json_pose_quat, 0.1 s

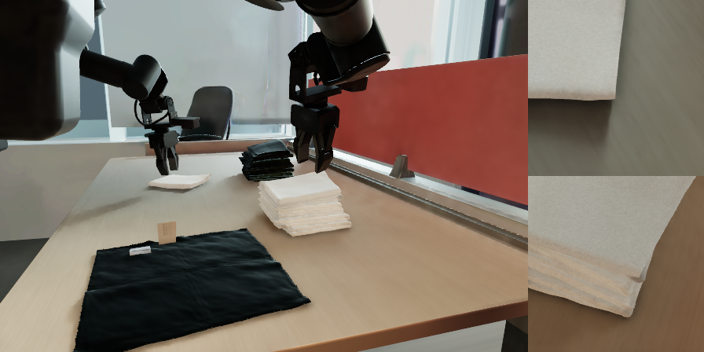R 459 14 165, 10 28 -95, 37 -90 -23, 46. L 182 512 67, 12 4 -99, -55 -83 -9, 47. Camera 163 -649 296, 27 94 -22, 96 -28 0
{"right": {"position": [0.459, 0.014, 0.165], "rotation": [0.132, -0.972, -0.181, -0.075], "gripper": 0.046}, "left": {"position": [0.182, 0.512, 0.067], "rotation": [0.034, -0.955, 0.291, -0.050], "gripper": 0.047}}

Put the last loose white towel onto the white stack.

{"right": {"position": [0.447, -0.017, 0.177], "rotation": [0.130, -0.953, -0.263, -0.079]}, "left": {"position": [0.181, 0.516, 0.039], "rotation": [0.025, -0.954, 0.295, -0.041]}}
